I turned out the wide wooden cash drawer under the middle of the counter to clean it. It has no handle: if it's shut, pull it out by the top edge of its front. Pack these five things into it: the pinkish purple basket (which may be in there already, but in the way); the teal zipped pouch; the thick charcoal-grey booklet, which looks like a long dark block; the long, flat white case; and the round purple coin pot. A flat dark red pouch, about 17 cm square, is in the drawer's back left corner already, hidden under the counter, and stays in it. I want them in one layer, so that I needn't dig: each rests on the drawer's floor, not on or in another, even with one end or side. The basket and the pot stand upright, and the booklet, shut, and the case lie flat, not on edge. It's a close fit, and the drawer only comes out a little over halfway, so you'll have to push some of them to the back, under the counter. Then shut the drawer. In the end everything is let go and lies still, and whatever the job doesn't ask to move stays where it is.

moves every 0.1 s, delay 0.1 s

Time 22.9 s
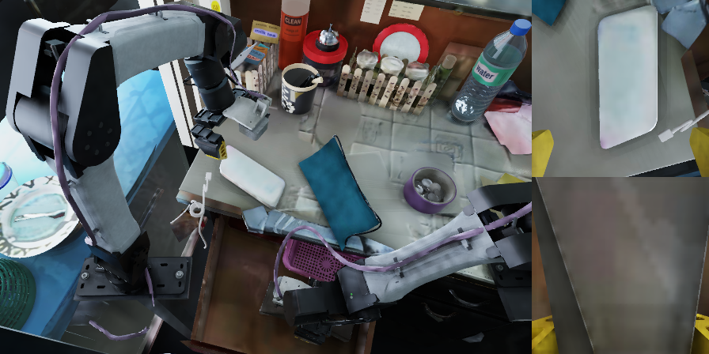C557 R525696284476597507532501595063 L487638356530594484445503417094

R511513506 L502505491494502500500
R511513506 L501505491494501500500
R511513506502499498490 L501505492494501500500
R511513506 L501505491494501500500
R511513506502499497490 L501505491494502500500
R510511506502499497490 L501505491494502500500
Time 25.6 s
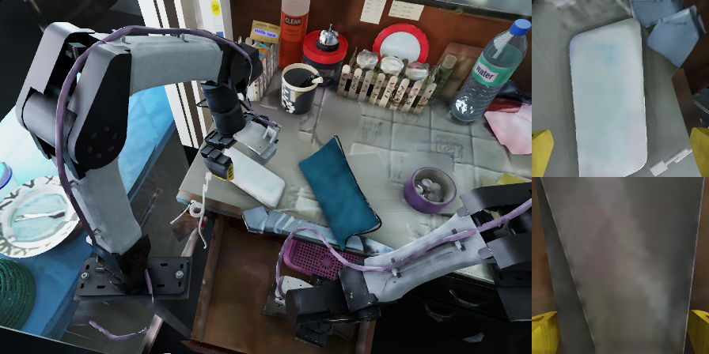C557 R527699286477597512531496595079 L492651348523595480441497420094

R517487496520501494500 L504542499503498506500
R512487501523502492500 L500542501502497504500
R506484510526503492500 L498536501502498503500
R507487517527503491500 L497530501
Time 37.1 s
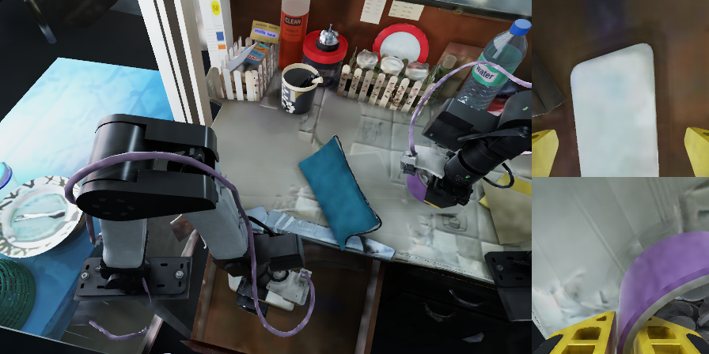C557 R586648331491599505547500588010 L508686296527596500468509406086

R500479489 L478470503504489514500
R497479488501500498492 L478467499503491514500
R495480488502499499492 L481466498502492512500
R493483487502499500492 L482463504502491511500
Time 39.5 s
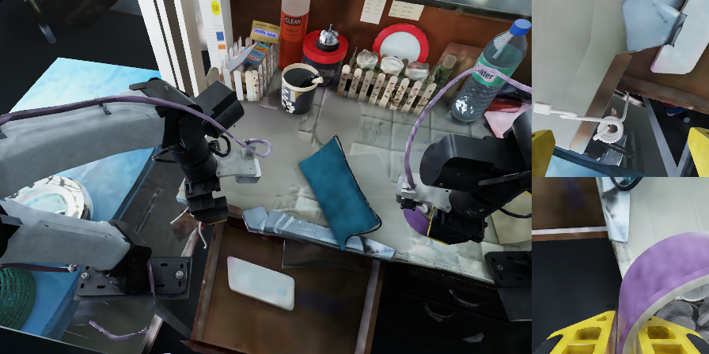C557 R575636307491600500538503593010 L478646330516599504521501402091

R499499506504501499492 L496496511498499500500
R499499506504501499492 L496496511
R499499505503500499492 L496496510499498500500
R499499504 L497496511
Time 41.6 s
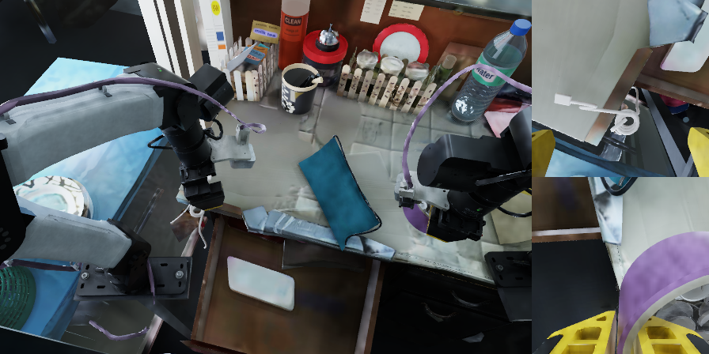C557 R573636307493600504536499593010 L476644334516599503523499403091

R463502469500499503492
R462501470499501503492
R464501471500502503492
R467502470500502502492
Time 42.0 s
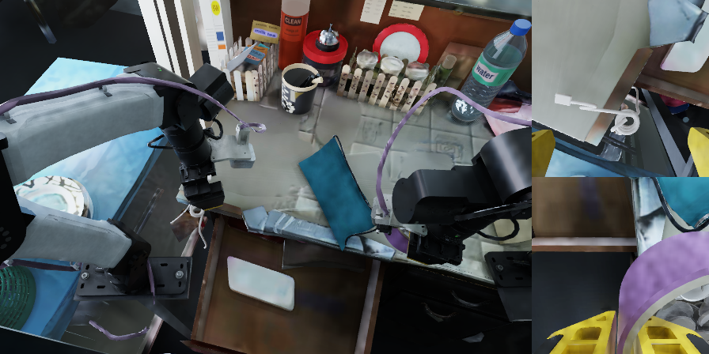C557 R561637297492600504531499595010 L476644335516599503523499403091

R469503469500501500492
R474503473
R474507474500501499492
R475510475500501499492
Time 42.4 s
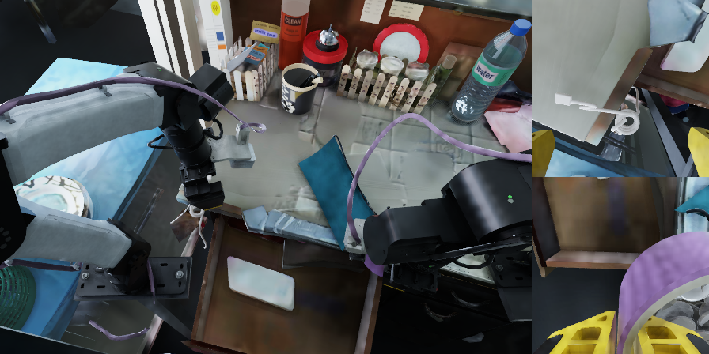C557 R550638287491600503529500596010 L476644335516599503523499403091

R473512474500500500492
R476521476
R478528479
R479532482500502502492
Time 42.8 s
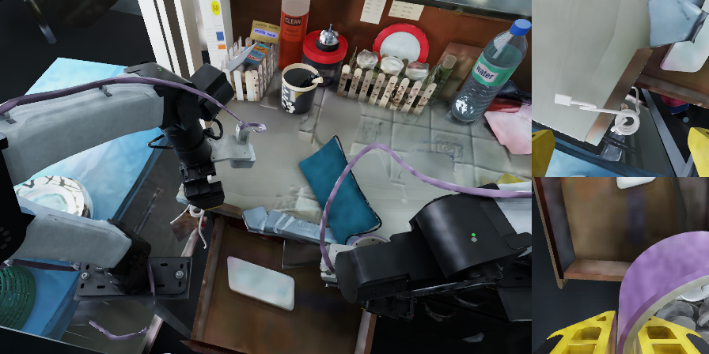C557 R543644279493600503526499596010 L476644335516599503523499403091

R485537488500502502492
R492540493500502502492
R499544497500502500492
R503550501
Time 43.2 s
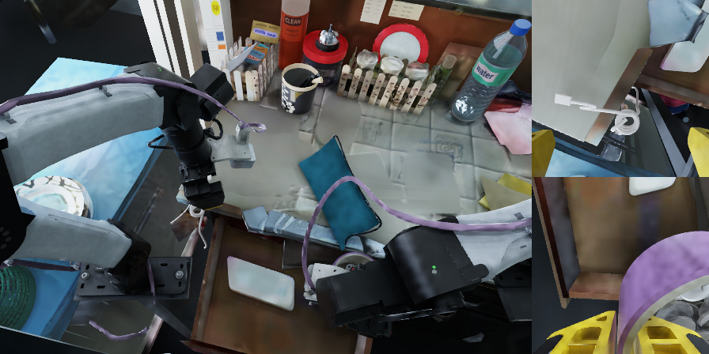C557 R540656277493600503526499596010 L476644335516599503523499403091

R502553502
R500553503
R498551504
R497550505
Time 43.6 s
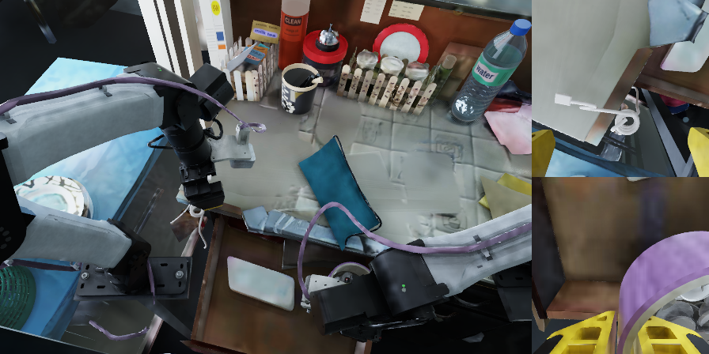C557 R541672277495600504526498596010 L476644335516599503523499403091

R497547506500502502492
R499547509
R501548510
R502540510
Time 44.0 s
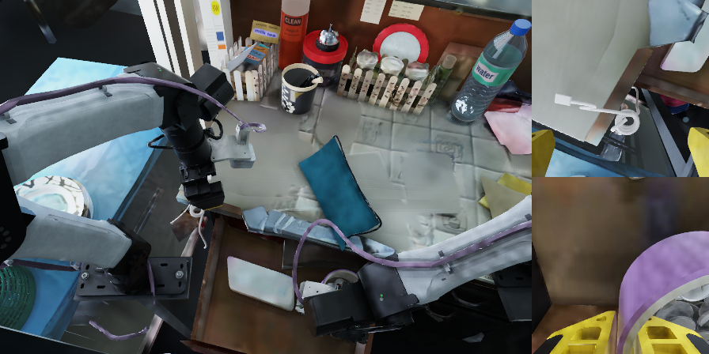C557 R540686279494600504528498596010 L476644335516599503523499403091

R505538512499501501492
R507536514
R508532514
R508527512
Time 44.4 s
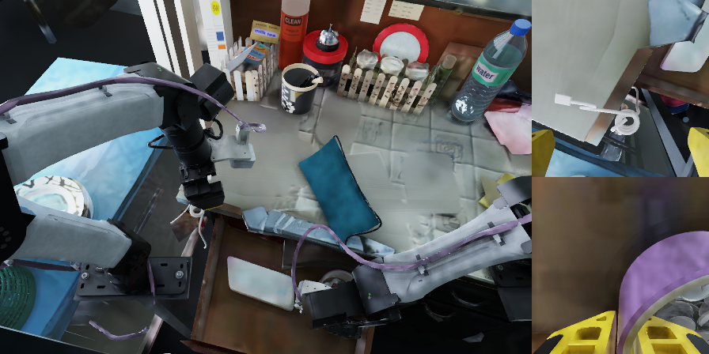C557 R541695283493600504529498596010 L476644335516599503523499403091

R507517506
R505510502
R505507500499499500522
R507507500499499499522
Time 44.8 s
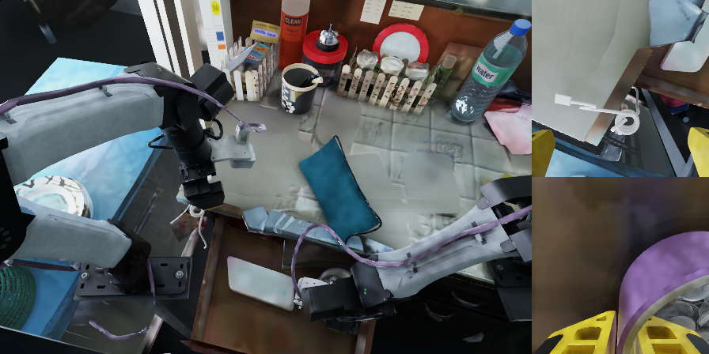C557 R540697284491600504528499596021 L476644335516599503523499403091

R504485499498500500517
R499463498498500502500
R496441500499506503500
R493425502500511505500
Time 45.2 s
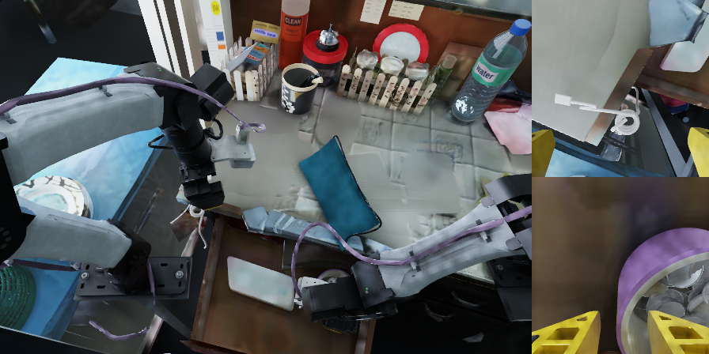C557 R540691284491600504528499596030 L476644335516599503523499403091

R493423503501516505500
R500429505502520502500
R507437509502522499500
R510440513502524498500
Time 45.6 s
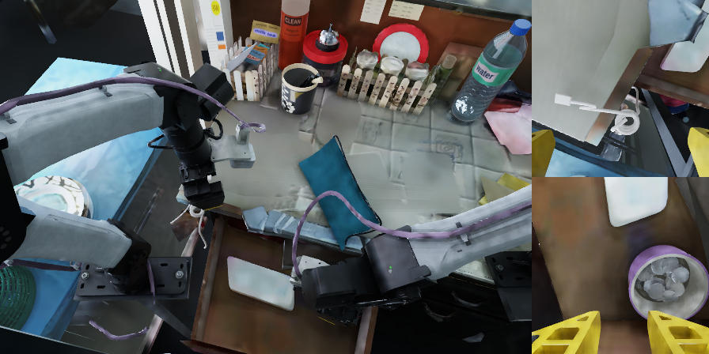C557 R532666285482598507542501591030 L476644335516599503523499403091

R512441520502525499500
R512441525502526500500
R515446537502527501508
R517451545503528501508
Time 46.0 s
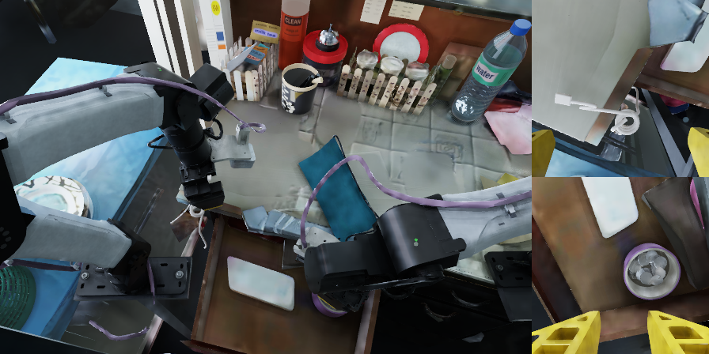C557 R531646293481597514563501578036 L476644335516599503523499403091

R519463548503526501515
R518471546503523501511
R517478539502519501506
R515481539502517502509
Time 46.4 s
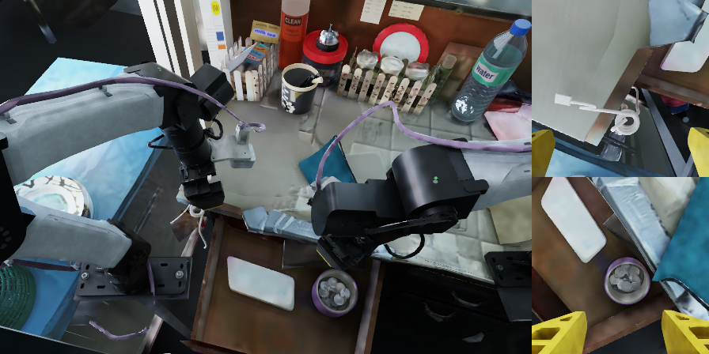C557 R534638308484596521578499563050 L476644335516599503523499403091

R514481540502517503509
R512481539502516504505
R511482540502516504510
R511484538502514504509
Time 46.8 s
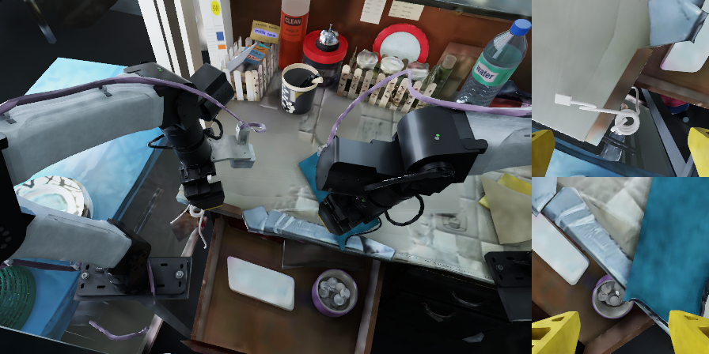C557 R537634321486596525587499550063 L476644335516599503523499403091

R510487535502513504505
R508489523501510503500
R506489518501508503510
R505490516501507503509
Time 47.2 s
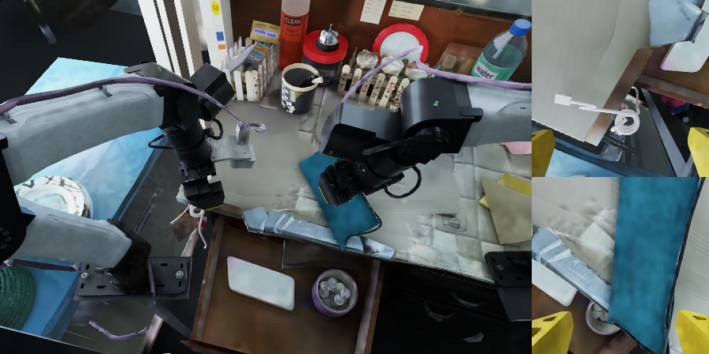C557 R538632330487595528590500543070 L476644335516599503523499403091

R505492516500507503505
R506493516500507502500
R505494514501507502500
R504495511501506502500
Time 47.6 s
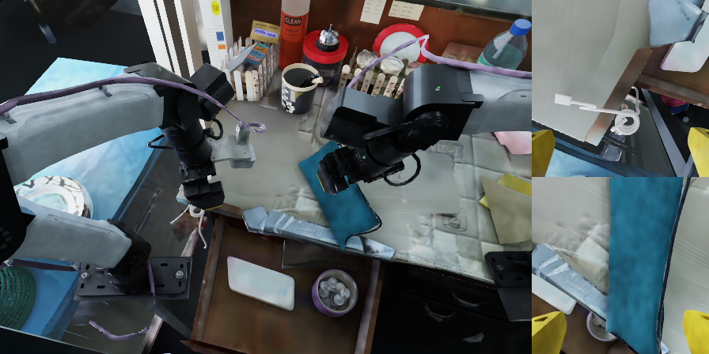C557 R538630335487595529592501538075 L476644335516599503523499403091

R504497509500505501500
R504497510500506501500
R504497511500506501500
R504500508500505501500
